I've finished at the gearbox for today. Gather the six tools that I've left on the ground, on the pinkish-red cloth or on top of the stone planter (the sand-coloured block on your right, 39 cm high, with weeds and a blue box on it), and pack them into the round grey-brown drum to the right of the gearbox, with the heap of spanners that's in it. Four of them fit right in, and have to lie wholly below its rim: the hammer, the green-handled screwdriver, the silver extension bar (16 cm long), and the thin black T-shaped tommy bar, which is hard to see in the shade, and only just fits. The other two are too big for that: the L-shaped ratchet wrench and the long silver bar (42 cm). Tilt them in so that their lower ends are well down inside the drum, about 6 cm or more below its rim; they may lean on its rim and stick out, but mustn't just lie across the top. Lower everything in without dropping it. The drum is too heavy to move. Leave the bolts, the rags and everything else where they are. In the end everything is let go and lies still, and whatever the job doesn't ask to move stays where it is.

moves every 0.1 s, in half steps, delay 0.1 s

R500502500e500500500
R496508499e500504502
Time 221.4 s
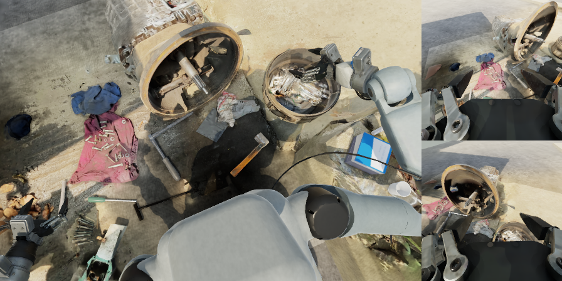C579 R574704365444562555570500572101e649666237 L381705251496559581600504501101e440675122

R493520496498498500500e499508504
R489530495498496498500e498512508
R483538492498494498500e498516510
R477546491497492497500e497518514
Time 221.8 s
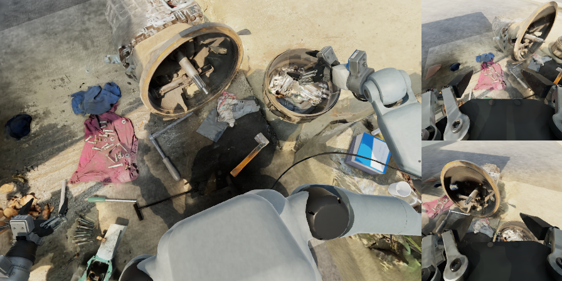C579 R572711364444564552568500574101e648668239 L381705251496559581600504501101e440675122

R472554488495490497500e496522518
R468560487495488497500e496524520
R463566484497488495500e496526520
R458572478497486495500e493526521
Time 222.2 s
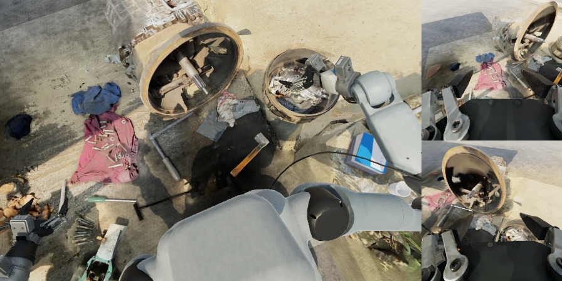C579 R567721362442567547563500578101e647672242 L381705251496559581600504501101e440675122

R451576473495484495500e493528525
R445578470495480493500e491528531
R442578465496478491500e491528533
R439580460496478491500e490526535
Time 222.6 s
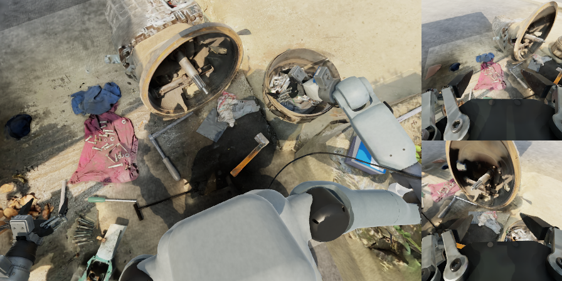C579 R556737356441572537552499585101e646678247 L381705251496559581600504501101e440675122

R438582456496476491500e490524537
R439582452496472489500e489524541
R442580446497470487500e487522542
R445578443499470487500e487518542
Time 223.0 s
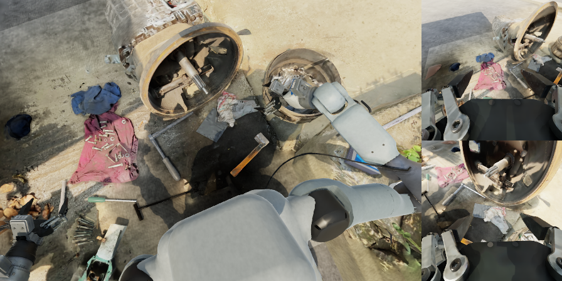C579 R545754346441577524535497594101e644682254 L381705251496559581600504501101e440675122

R448578439499468485500e487516542
R454578437499466484500e486514544
R460572438501464484500e486510544
R469572436501464484500e486506544
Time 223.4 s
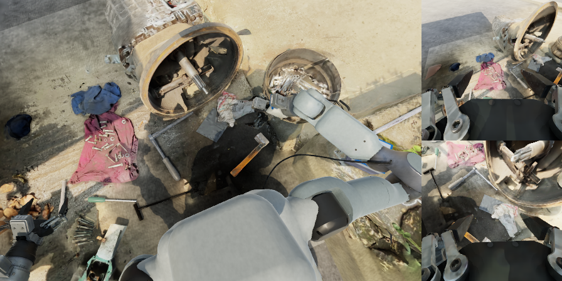C579 R535770334446584511512494599101e641685263 L381705251496559581600504501101e440675122

R479570436501464484500e487502542
R489566436502464482500e487500540
R501564441504466480500e487496540
R508560444504466482500e488494538
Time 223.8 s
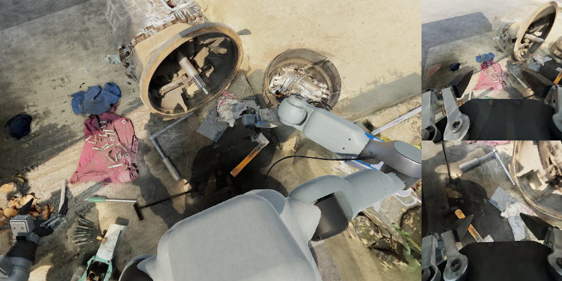C579 R533784321456590501486492599101e638686271 L381705251496559581600504501101e440675122

R516556446504466482500e488492538
R525552452504466480500e488490536
R532548456504468480500e488490534
R535544463504470482500e489488532
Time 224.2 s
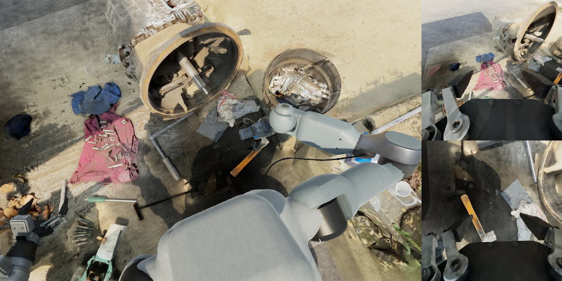C579 R537795311469595496462492592101e636684278 L381705251496559581600504501101e440675122

R540540468504470482500e489488530
R543536472504472482500e492488527
R546532477503476484500e493486523
R545528481501478486500e493486521
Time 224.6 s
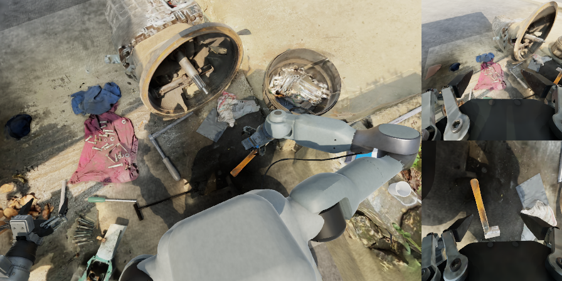C579 R545802305481598493444495582101e634682283 L381705251496559581600504501101e440675122

R544522485503480486500e494488517
R539518490503484488500e497488516
R533514489502486490500e497490512
R526512493502488492500e498492510
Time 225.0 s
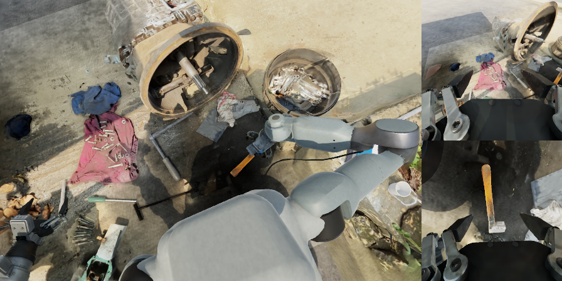C579 R553807302490599494434498575101e633680286 L381705251496559581600504501101e440675122

R522508494501492494500e498494508
R513504497e499496504
R506502499e500498502
hold
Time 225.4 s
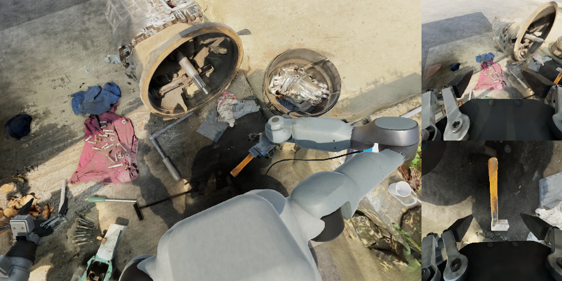C579 R556808301493600493431500573101e633679287 L381705251496559581600504501101e440675122

hold
hold
hold
R498520498500498500460
R495542495500498500460
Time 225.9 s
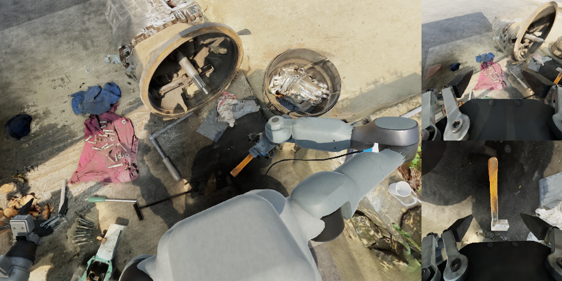C579 R556809302493600494431499572093e632681288 L381705251496559581600504501101e440675122

R489572485498500500462
R490590481498500500481
R494590482498500498492
R501580488
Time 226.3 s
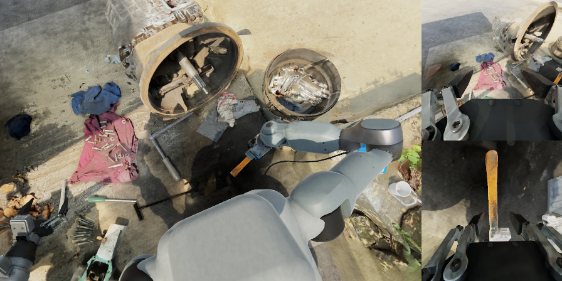C579 R553824299493600494431499572056e627689289 L381705251496559581600504501101e440675122

R500562492
R504550493
R503534495
R501522494
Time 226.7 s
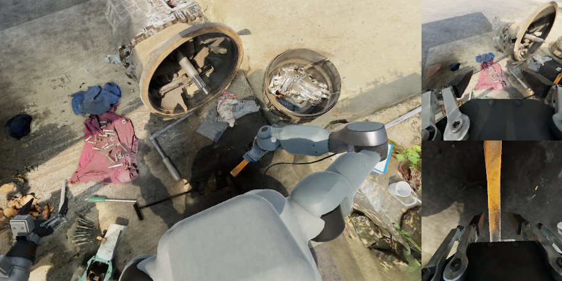C579 R552834298493600494431500572055e623696289 L381705251496559581600504501101e440675122

R500510498500500500460
R499504496500500502460
R501502496500500500460
R500502498498500500473
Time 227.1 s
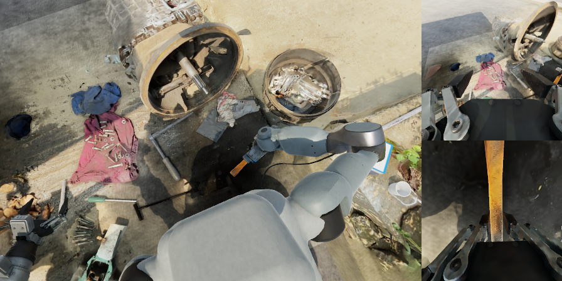C579 R552835298493600494431499572028e623697289 L381705251496559581600504501101e440675122

R500502498498500500472
R500502498500500500472
hold
hold
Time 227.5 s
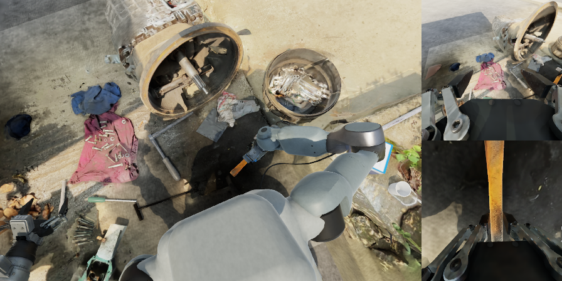C579 R552835298493600494431500572028e623696289 L381705251496559581600504501101e441675122

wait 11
R502468498 L510520490499506504460
R504434501 L521540478497512505460
R502400519501496494490 L537572461492520507460e532464482
R491384541504492493490 L545588453492524510465e536462483
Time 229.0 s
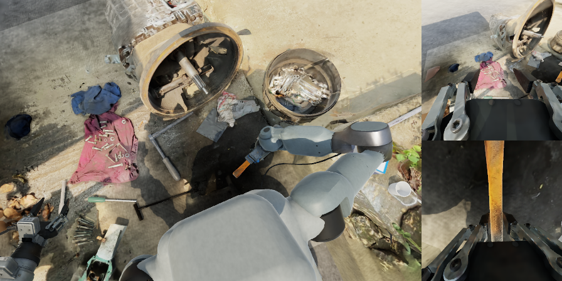C579 R557826297498600492430504572028e626691289 L385711247501560580599510492062e444673120

R491376568506486489490 L550606441489526512478
R505378579508482483490 L554608440491528512488
R513382589510482484490 L555610442491532512500
R515382593511484488490 L555610442491532514500
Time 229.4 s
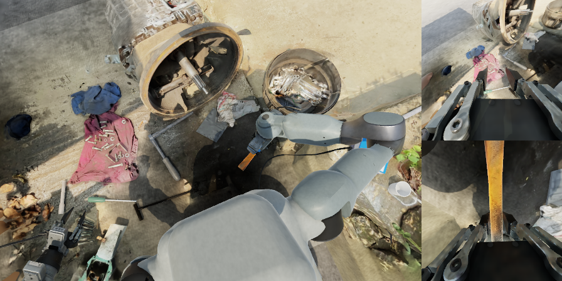C579 R559803310511599496424511564028e629681292 L395732236510565575594519470040e450668118

R524390595512492501490 L553612446490534516500
R531396601514500513490 L550614449492536517500
R547404604515508524490 L546616457491540521500
R550412609516514532490 L545616461491544523500
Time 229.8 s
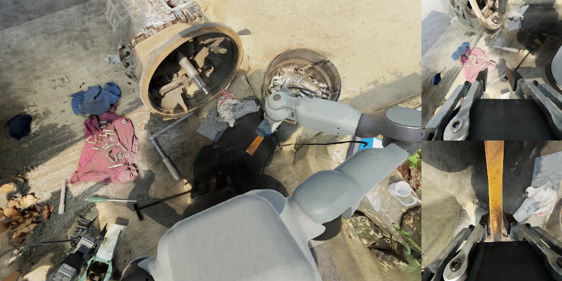C579 R568782330501600504423498564028e636666287 L406759224520574564575531441040e449670119

R567434615516524530490 L545618479487544522500
R578454621515532524490 L543622491481540520500
R589480620515540518490 L545616518471536518500
R593498617513544515490 L544616534462530516500
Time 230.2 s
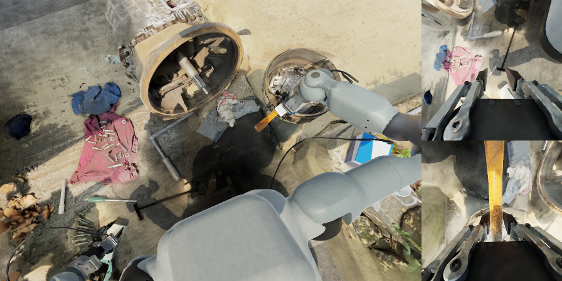C579 R580775349487598513439481577028e641657281 L412781221523585547554529421040e439675124

R598508613510546512490 L543600554460528516500
R600510614510546510490 L541594554458524513500
R598510615510546510490 L534574548467518511500
R594508615512546513490 L524562538473516511500
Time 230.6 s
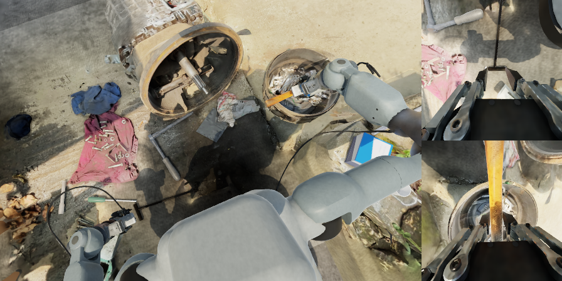C579 R598779369485596523468474591028e640659282 L418799230518597517538509408040e418685138

R585504607512542511490 L517546524480510506500
R578500595510538508490 L510530521487506503500
R552498571507526506490 L502516509493504503500
R537494555507518506490 L501506504
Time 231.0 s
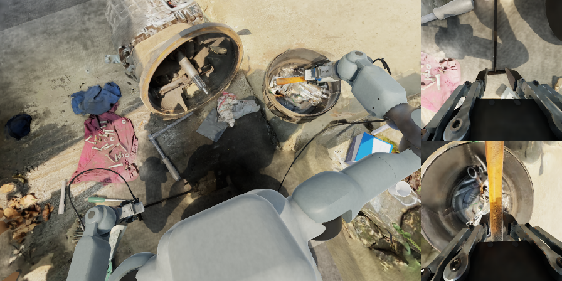C579 R613783385487594530493468595028e638664286 L420806234515599506532501405040e410693149

R517488534505510503490
R503484523505504503490
R495484515
R493484515
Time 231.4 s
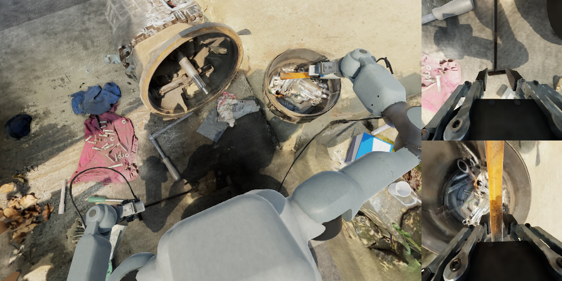C579 R616783388487594532497468595028e637666287 L420806234515599506532501405040e409694149

R495484515
R495484515
R497488512
R498492508
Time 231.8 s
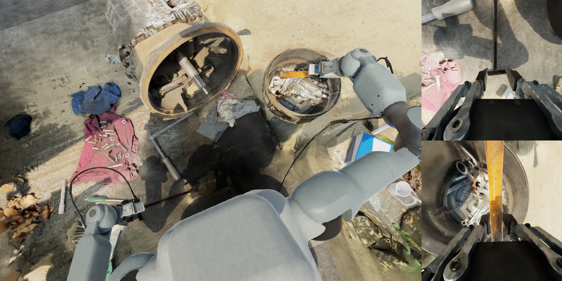C579 R615782389486593533497466594028e637666287 L420806234515599506532501405040e409694149

R499496504
R500496502
hold
hold
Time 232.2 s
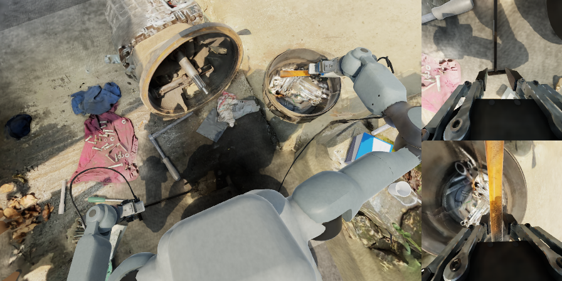C579 R615781389486593533497466594028e636667287 L420806234515599506532501405040e410694150

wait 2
R498532502 L504522501
R495564503 L506544499
R497594495 L513572499
R503602488 L513590499
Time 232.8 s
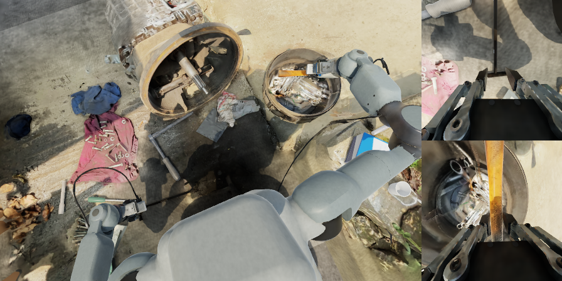C579 R613790391485593534498465594028e634671290 L421814234515599506532501405040e412699151

R512600490 L515588499
R514598491 L510576500
R512592490 L507558504
R512586490 L506548501
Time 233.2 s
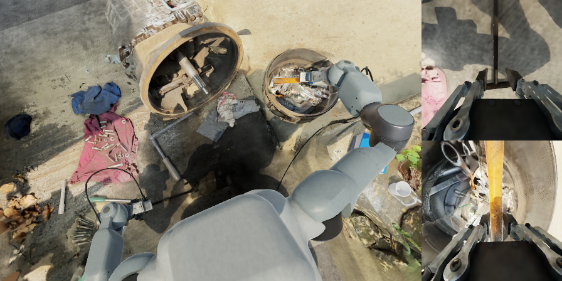C579 R613810391485593534498465594028e626683294 L424830234515599506532501405040e417707155

R514568493 L504532501
R514556493 L502520500
R511540494 L502508502
R510532492 L502502502
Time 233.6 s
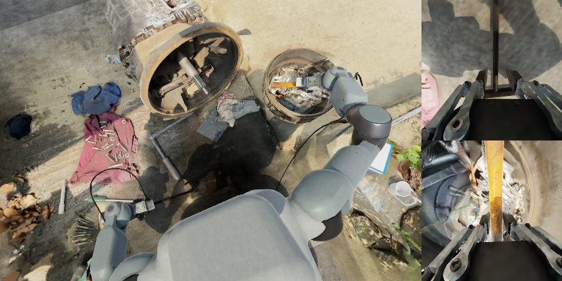C579 R613819391485593534498465594028e621690297 L424834234515599505532500405040e419710156

R508520492498500498515 L499500504502498500460
R508512492498498498515 L499500504502498500460
R506510489497498497514 L500500500500500500472
R503512484497498497505 L500500498500500500490
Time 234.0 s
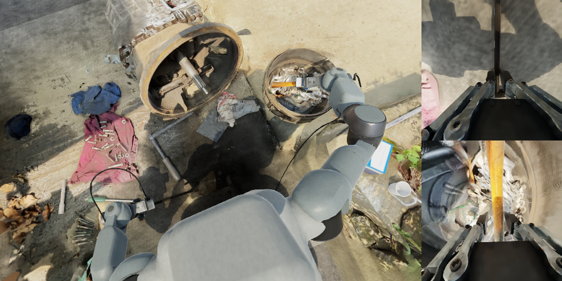C579 R614819392486592535498464593041e619692297 L424834235515599506533501406011e419710156

R502516482 L500500500500500500490
R500516482 L500500500500500500490
R503512486
R501508488
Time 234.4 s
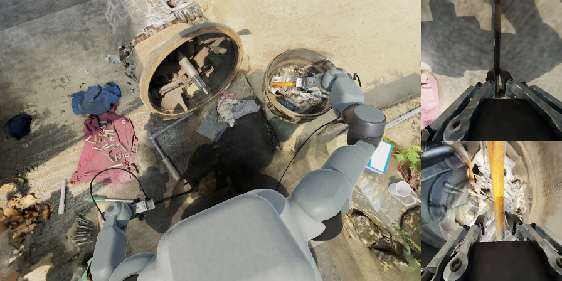C579 R614820392486593535498464593042e619692297 L424834235515599506533501406011e419710156

R501508488
R502508490
R502506492
R501504496
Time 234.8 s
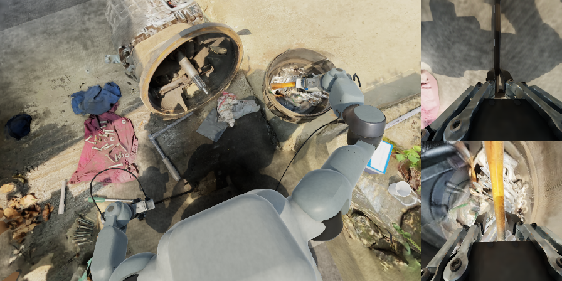C579 R614821391486593534497465594043e619692297 L424834235515599506533501406011e419710156

hold
hold
hold
R504470491 L502468498
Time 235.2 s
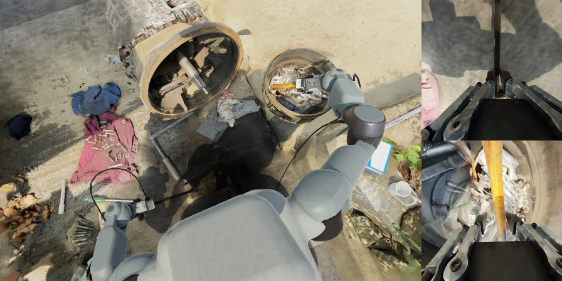C579 R615821390486593534497465594043e621690296 L424834235515599506533501406011e418709155

R508440481 L502436498500500498490
R507396485 L511410505509500486490
R497370497 L519402508516500475490
R469360493498500510500 L527418498521500462490
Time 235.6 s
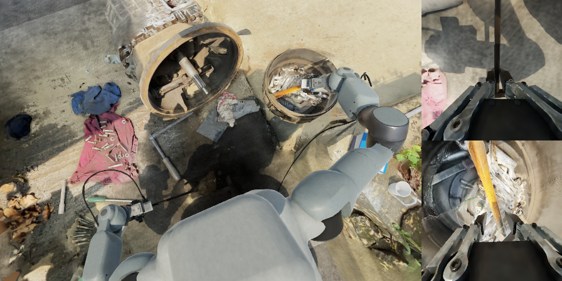C579 R619805385488594532497467594043e630679291 L428819233525596510534501406011e416702150

R449364481493502515500 L534432495527498453490
R419398460484504525500 L531442488526496448490
R397430439477506532500 L530444484526496448490
R387454426470508532500 L535440491522496445490
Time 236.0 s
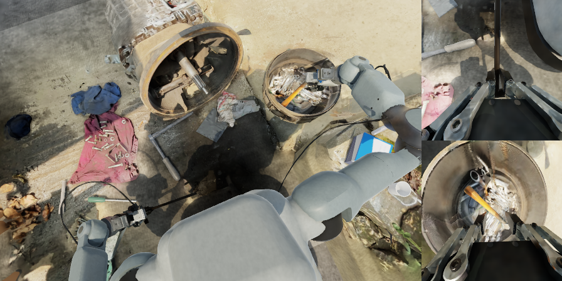C579 R605787374475595520505481598043e638666285 L438805233559576528536507407011e415695145

R389460427470508532500 L542440495518496445490
R393462428470510532500 L554436516508496442490
R396462424468510532500 L563430528501496441490
R398460425469510530500 L573426549492496441490
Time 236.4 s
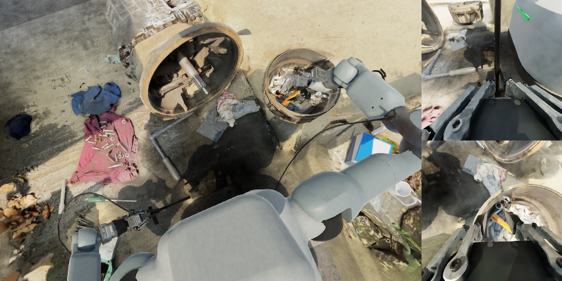C579 R583780357454589499513507599043e639664284 L450791235584542535540497408011e415699149

R398460425469510530500 L582426557484496441490
R398458425467508530500 L587426570477492446490e484530546
R398458423467508530500 L586430574472490451490e481518539
R396456422465510527500 L586434576466486458490
